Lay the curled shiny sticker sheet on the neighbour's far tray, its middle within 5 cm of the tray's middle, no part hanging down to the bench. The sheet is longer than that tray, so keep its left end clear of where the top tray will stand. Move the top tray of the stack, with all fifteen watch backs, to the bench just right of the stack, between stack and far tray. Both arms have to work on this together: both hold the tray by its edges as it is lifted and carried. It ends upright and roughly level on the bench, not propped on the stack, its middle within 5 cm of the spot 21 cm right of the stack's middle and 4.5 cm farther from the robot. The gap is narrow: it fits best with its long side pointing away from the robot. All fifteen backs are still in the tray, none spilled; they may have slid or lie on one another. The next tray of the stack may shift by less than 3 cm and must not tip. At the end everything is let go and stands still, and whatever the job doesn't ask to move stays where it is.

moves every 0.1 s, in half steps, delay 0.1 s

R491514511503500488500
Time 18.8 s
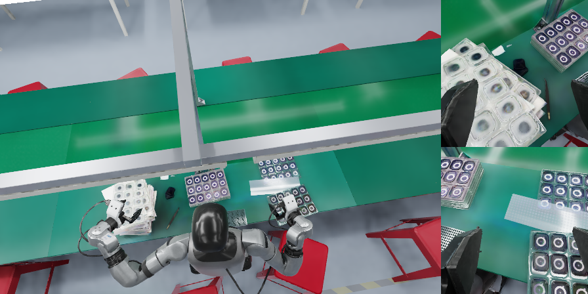C562 R557757318464558573591506541080e559752253 L402739310536557574591497458080e413729245

R481528522505502478500
R472536531508502469500
R467536534508502467500
R472530529507502473500
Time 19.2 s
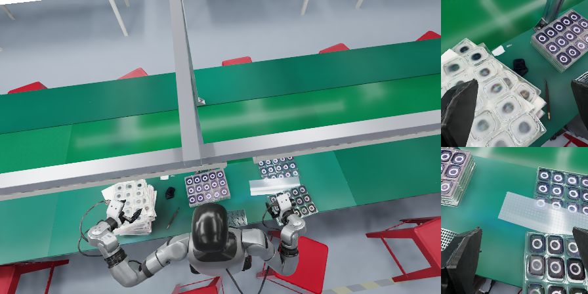C562 R553763322474561575592492538080e558754252 L402739310536557574591497458080e413729245

R477522525507500479500
R469520522506498483500
R466518526508498483500e526458487
R462520529508500483500
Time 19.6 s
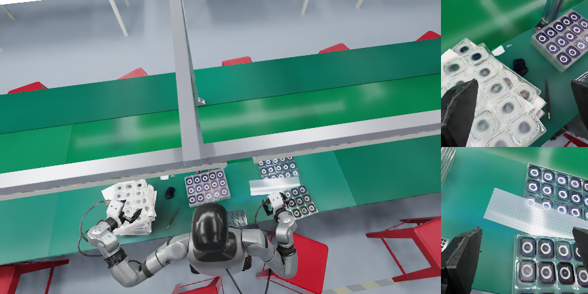C562 R552768326486562577591478535080e559751252 L402739310536557574591497458080e413729245

R461522533510502483500
R459528537508506481500
R457532541508508481500
R454540545507510479500
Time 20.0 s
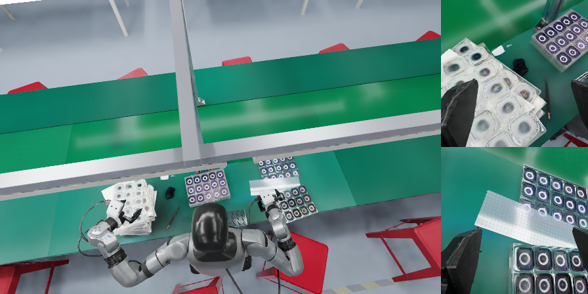C562 R546772334496559581589465529080e562750257 L402739309536557574591497458080e413729245

R457552541503514474500
R459564549500520466500
R459570553499522462500
R459572555499522458500e428552594
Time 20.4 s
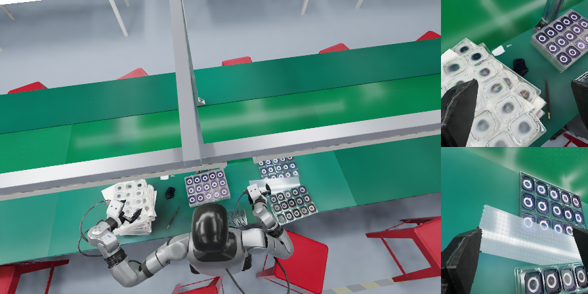C562 R538781344514555582585451518080e556760273 L402739309536557574591497458080e413729245

R463568554500522454500e425536581
R470554547501516460500
R473540539502512468500
R484520528503508476500
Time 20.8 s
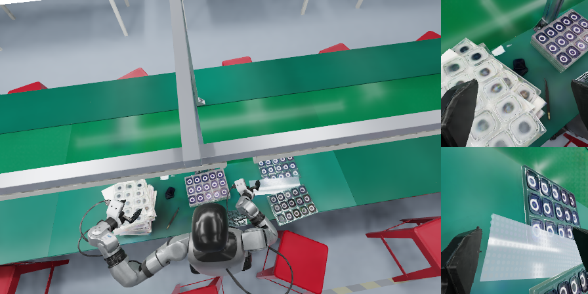C562 R534793352537550578573432510080e545767285 L402739309536557574591497458080e413729245

R483510524504504484500
R490496517505502491500
R488490515506498497500
R488484513508498501500
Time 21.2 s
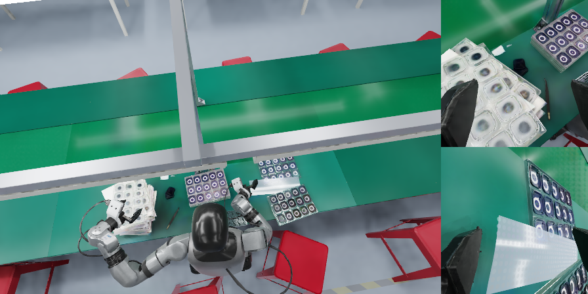C562 R533796353543548576568427508080e541768288 L402739309536557574591497458080e413729245

R488484513508496501500
R488484513508498501500
R489484511506496503500
R491488509
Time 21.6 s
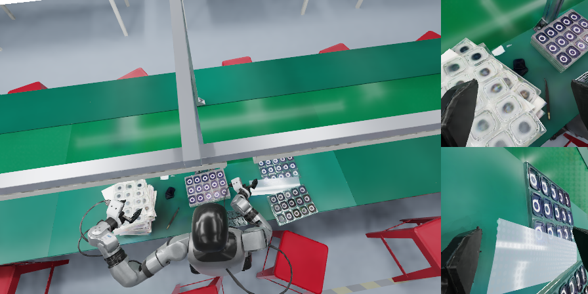C562 R533795354542547577568427507080e541768289 L402739309536557574591497458080e413729245

R493490505
R496498501
hold
hold
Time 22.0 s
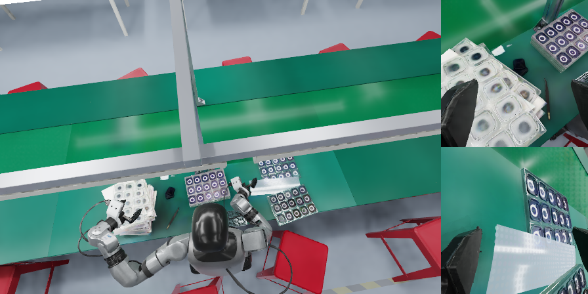C562 R532794355541546578568427507080e540767289 L402739309536557574591497458080e413729245

hold
R508506503499504494500
R515512508496506487500
R519518506495510479500
R520522504495510475500
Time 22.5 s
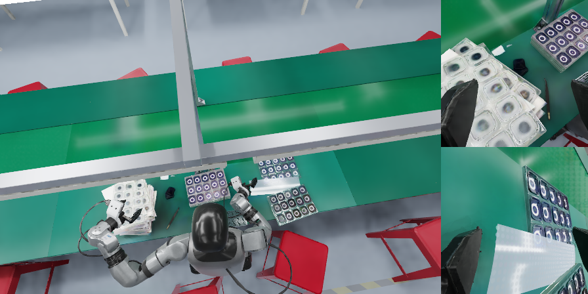C562 R533796356545546576565424507080e539767290 L402739309536557574591497458080e413729245

R518524500495510477500
R518518502496510481500
R518512502498506488500
R518506502501504490500
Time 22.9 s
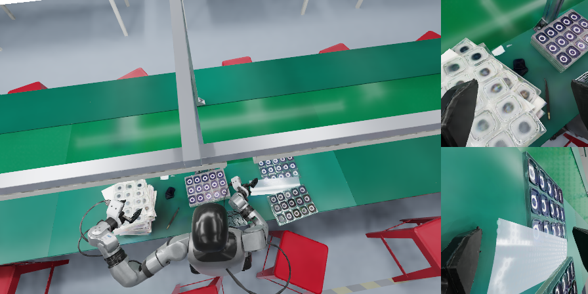C562 R535799356554543573557418506080e537767292 L402739309536557574591497458080e413729245

R520508499499500492500
R522508499499500492500
R525508497497500492500
R525508495497500492500
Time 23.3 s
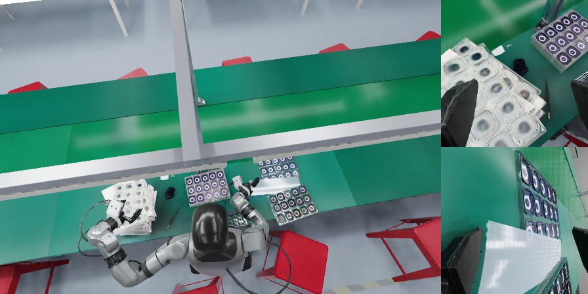C562 R538798357555539574554416504080e537767293 L402739309536557574591497458080e413729245

R517500494498502471500
R509490493500502452500
R505492493499502458500
R505498495497500477500
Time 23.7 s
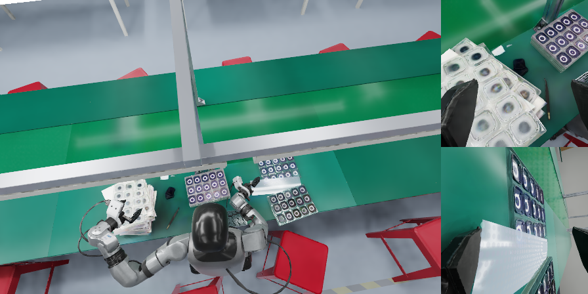C562 R539797357562528574538408503080e536767293 L402739309536557574591497458080e413729245

R509500495497500492500
R504502497
R504502497
hold
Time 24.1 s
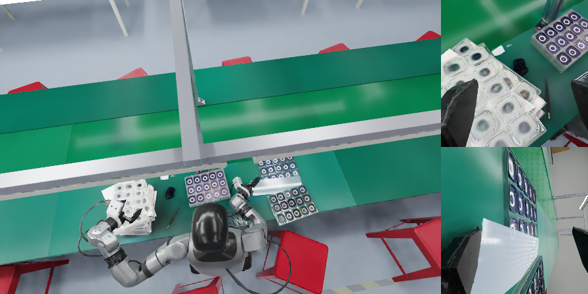C562 R540797357563527573536407504080e535767294 L402739309536557574591497458080e413729245

hold
hold
hold
hold
R502502502500502500460
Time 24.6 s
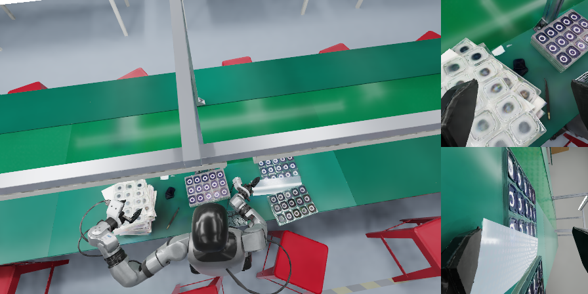C562 R540797357563526573535406504080e535767294 L402739309536557574591497458080e413729245

R501502506500502500460
R500498514502502500460
R497492522504502501460
R497492522504502501465
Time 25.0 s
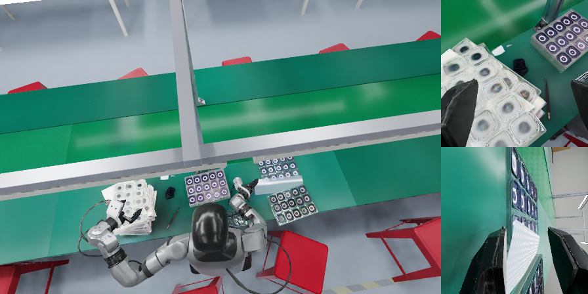C562 R541798357564527572534406505019e534767295 L402739309536557574591497458080e413729245

R497494520504504501481
R498494516
R496494514
R497494512
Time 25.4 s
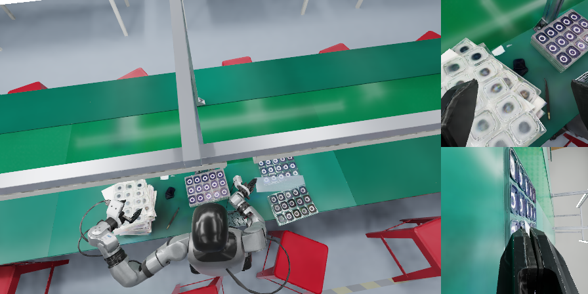C562 R541798359565526571533406505003e533766296 L402739309536557574591497458080e413729245

R497494510
R495484511504500499498
R494476515503500492498
R494464517504500484498
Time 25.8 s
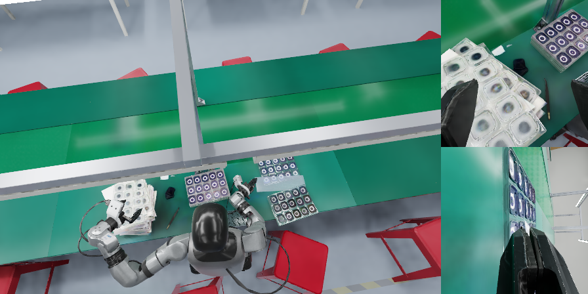C562 R541797359566525571532405505003e532766297 L402739309536557574591497458080e413729245

R496458518505500478498
R496464516504500480499
R496470514506498485499
R497478512505498491499
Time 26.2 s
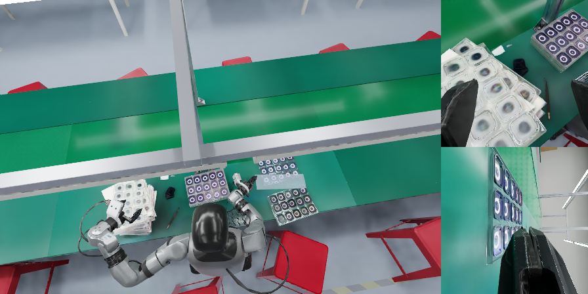C562 R541793361568518571522402505002e531765299 L402739309536557574591497458080e413729245

R497482510504498497499
R497486510
R495486509
R495488509
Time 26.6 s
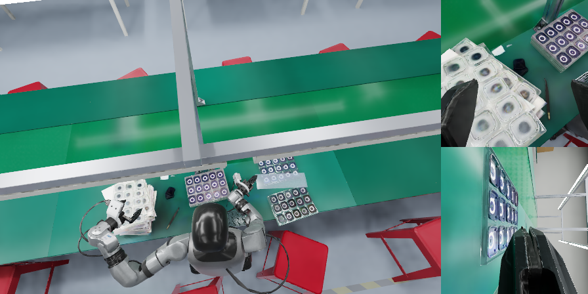C562 R541792361568517571520402505002e531765300 L402739309536557574591497458080e413729245

R495488509
R495492507
R498494504
R498496502
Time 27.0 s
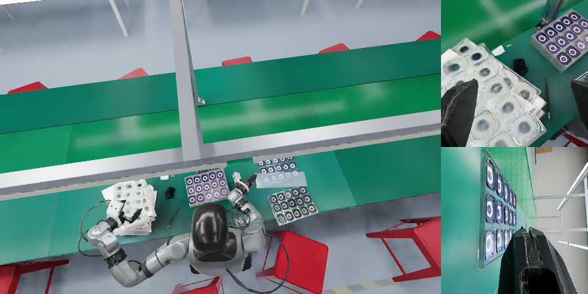C562 R541791362568516572520402504002e530764300 L402739309536557574591497458080e413729245

hold
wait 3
R505500509502498500499
R510500517500494500499
R520500533500488500499
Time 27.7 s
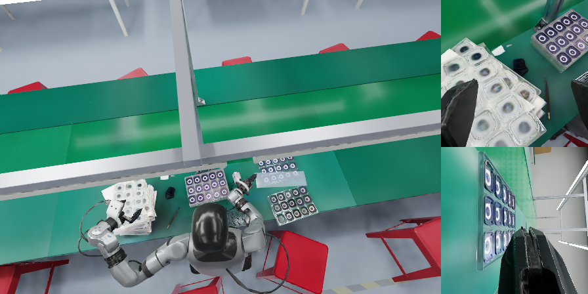C562 R541791364567516573520402502002e532764301 L402739309536557574591497458080e413729245

R527502540498486498499
R528504546500482500499
R528504548498482500499
R529504544500484500499
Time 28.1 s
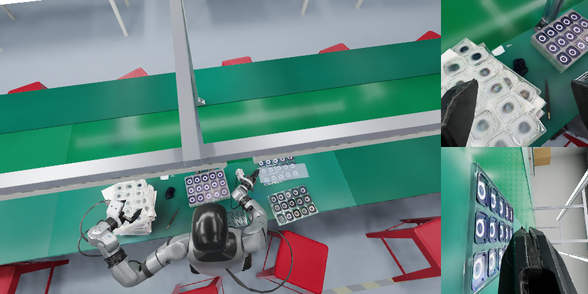C562 R546790371559515579519402504002e536761303 L402739309536557574591497458080e413729245

R525504539498486500499
R521510529498490504499
R518514520497494508499
R511526509496498516499
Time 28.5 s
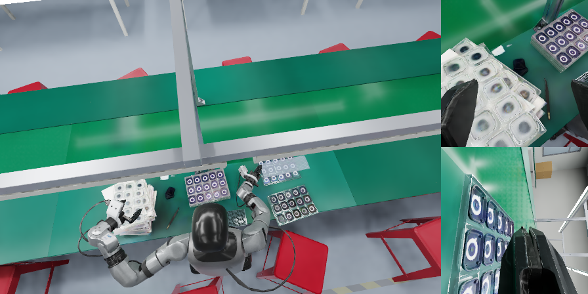C562 R548792377553517583521403507002e538758305 L402739309536557574591497458080e413729245

R511530505495500522499
R510532501493502527499
R512532500492504529499
R511532495490504529499
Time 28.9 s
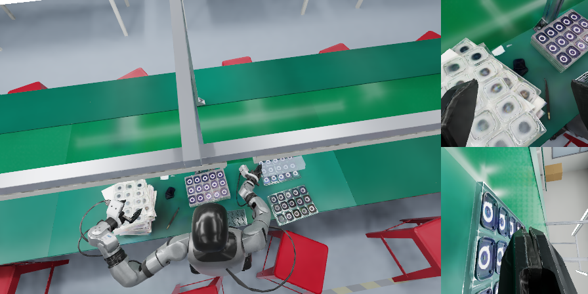C562 R549795378549523584532405508002e539758305 L402739309536557574591497458080e413729245

R509530493491502527499
R509524491492504517499
R509520491493504511498
R507518491493504507498
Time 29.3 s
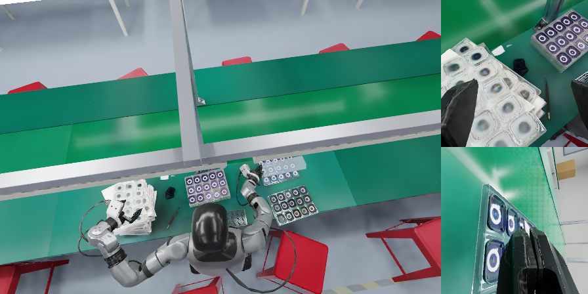C562 R549796379547528584539409509003e540758305 L402739309536557574591497458080e413729245

R507518491493504507498
R507518491493504507498
R507518491493504507498
R507514491494504503498
R507510493
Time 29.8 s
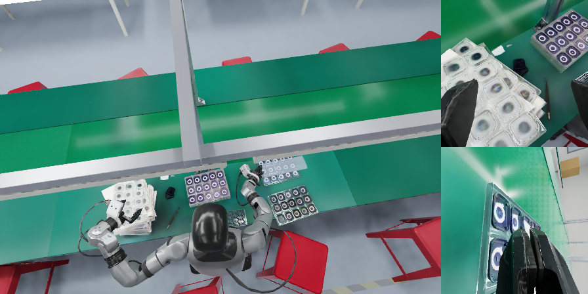C562 R549798378547531583542410510004e540758305 L402739309536557574591497458080e413729245

R507506495
R506504497
R504502499
R504502499
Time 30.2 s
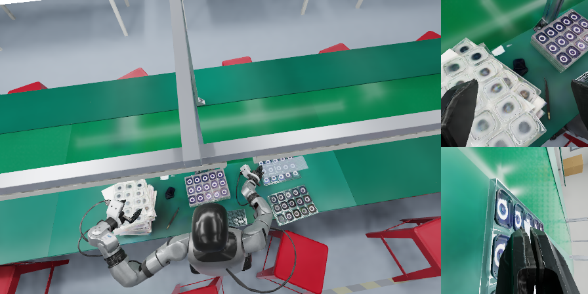C562 R549798378547533582542410511004e540758305 L402739309536557574591497458080e413729245

hold
hold
hold
hold
R498498502502498500529 L518512504506508501460
